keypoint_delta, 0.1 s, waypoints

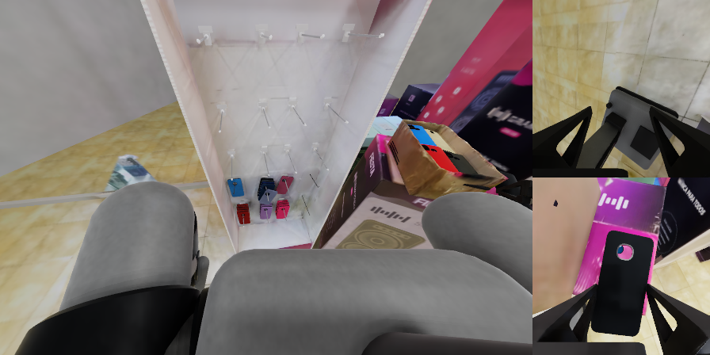R 809 387 300, 11 74 67, 99 1 -16, 76. L -297 868 -83, -15 87 -46, -31 40 86, 89. Base. Camera 446, 0 72 69, 100 0 0

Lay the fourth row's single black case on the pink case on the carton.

R501493512505504495494506495 L500500500500501500501501500 B500500500
